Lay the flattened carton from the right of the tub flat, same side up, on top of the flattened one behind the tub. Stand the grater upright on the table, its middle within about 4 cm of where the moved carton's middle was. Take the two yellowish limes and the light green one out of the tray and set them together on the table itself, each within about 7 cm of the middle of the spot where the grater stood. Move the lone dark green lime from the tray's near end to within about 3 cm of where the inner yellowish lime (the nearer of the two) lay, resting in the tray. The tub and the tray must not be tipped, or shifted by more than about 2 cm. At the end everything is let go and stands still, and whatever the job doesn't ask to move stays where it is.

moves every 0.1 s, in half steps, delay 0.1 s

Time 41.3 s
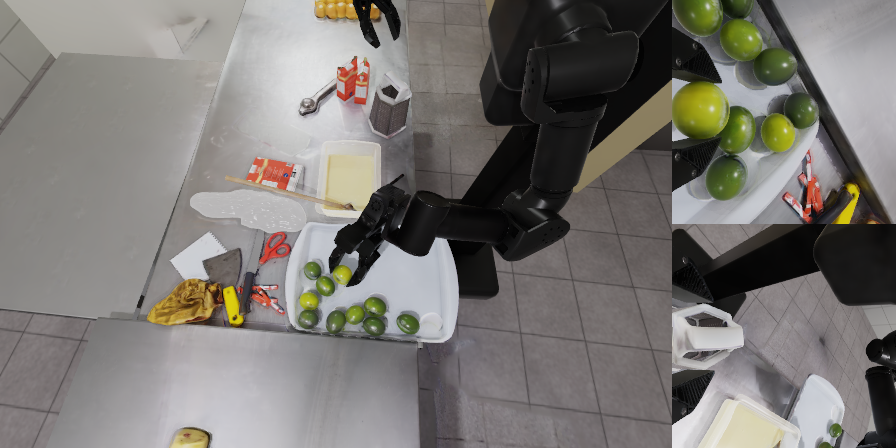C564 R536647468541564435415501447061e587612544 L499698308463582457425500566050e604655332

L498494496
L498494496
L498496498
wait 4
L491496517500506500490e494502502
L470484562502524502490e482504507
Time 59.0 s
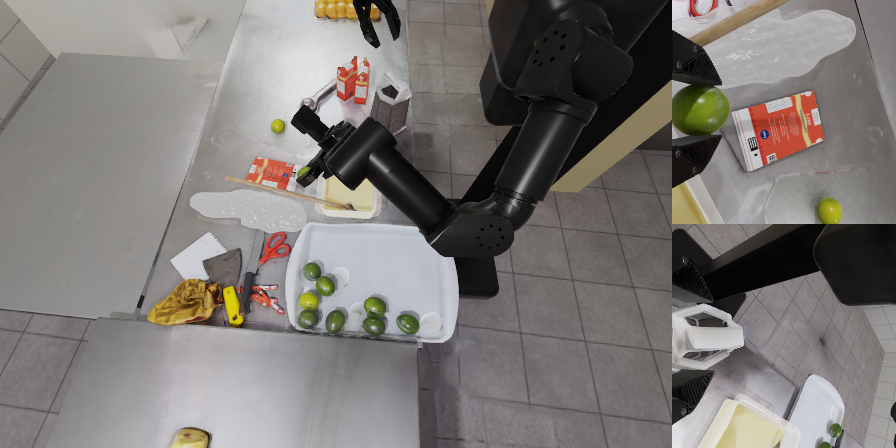C564 R536647468541564435415501447061e587612544 L467689388447581526544500590046e561638325

L442588678518494503490e463560635
L455578697512500505490e465548647
L472558708507506510490e470532648
L485534705505510512490e479518638
L498514685503514514490e486506619
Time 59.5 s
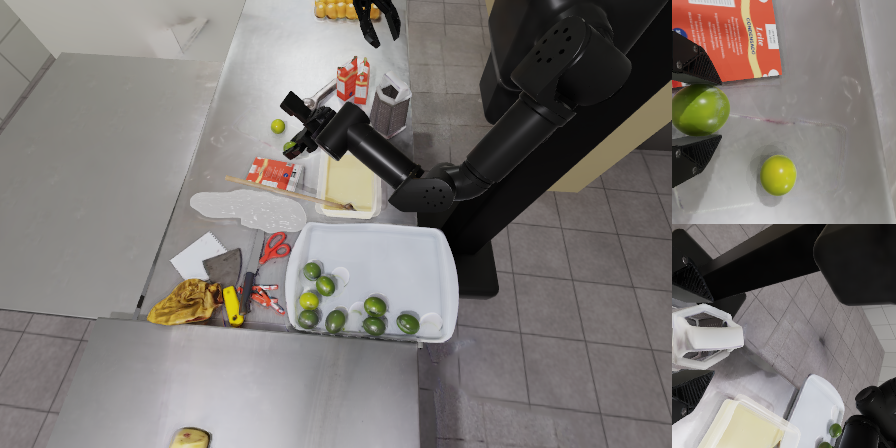C564 R536647468541564435415501447061e587612544 L457704429441575531544497590046e555647352

L503500644501512514490e492500591
L506496592501508508490e496498556
L505496540e498498524
L499496508
hold
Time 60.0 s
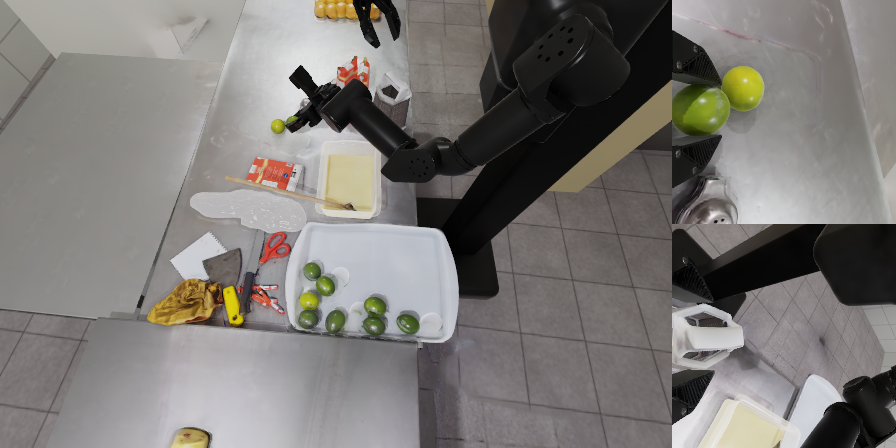C564 R536647468541564435415501447061e587612544 L458704449439571535550500587046e553648367

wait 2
L500512498
L500522498
L502530498
L504524500e491494489
L504516502e487490487
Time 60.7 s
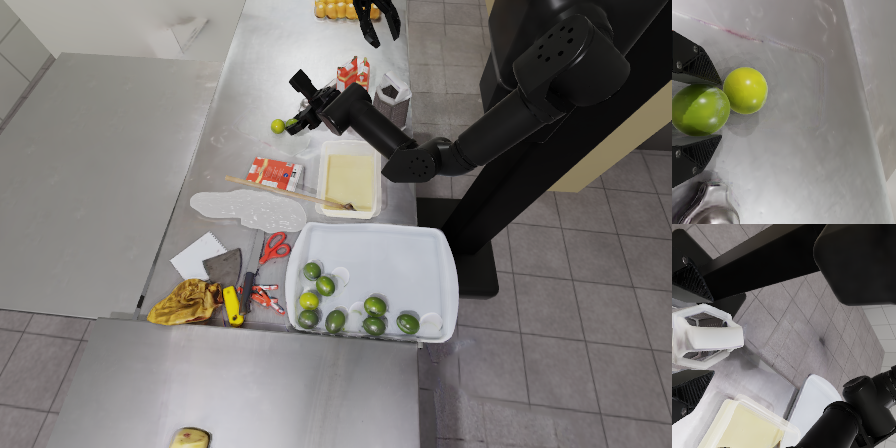C564 R536647468541564435415501447061e587612544 L458708450439571536550499587046e553648367

L496510494
L495506492
L500504496
L500502496500500500525
L500502498500500500525
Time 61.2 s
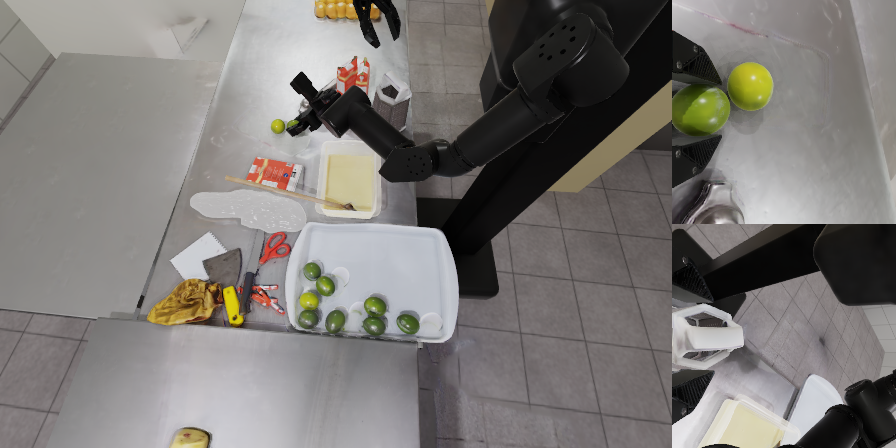C564 R536647468541564435415501447061e587612544 L458709449439571535550500587056e552647366

L500502498500500500520
L502502498500500500508
hold
hold
hold
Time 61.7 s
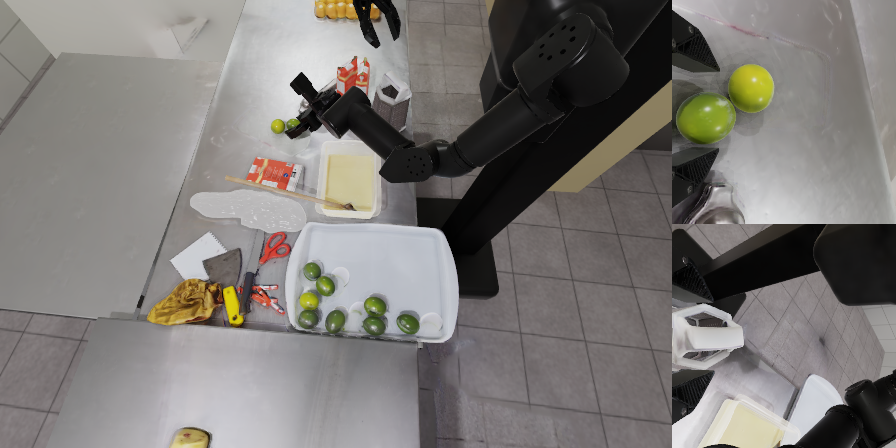C564 R536647468541564435415501447061e587612544 L458710449439571535550500587070e552647365

hold
L502488500
L504476498
L502468498
L502470496e485488479
L502470496e482486477
L495466490
